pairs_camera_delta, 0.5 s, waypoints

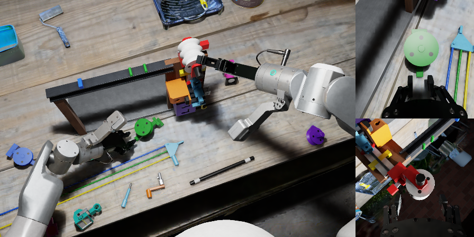R 78 -123 748, -67 -30 68, -68 -10 -72, 66. L -159 65 1076, 57 -15 81, 63 72 -31, 25. Camera 1067, 0 -39 -92

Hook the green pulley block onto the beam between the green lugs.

R: grip=+1 | L: position x=+27 y=-10 z=+27 rotation rx=+0.6 ry=+0.6 rz=+0.6 grip=+1
